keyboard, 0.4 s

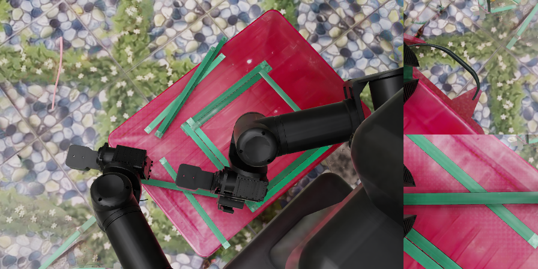R 60 1194 143, -9 100 2, 19 0 98, 33. L -155 1212 183, 0 100 0, 19 0 98, 14. Camera 1230, 0 97 23, 100 0 0

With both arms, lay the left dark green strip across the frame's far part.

R> a2 f17 x1 L> x7
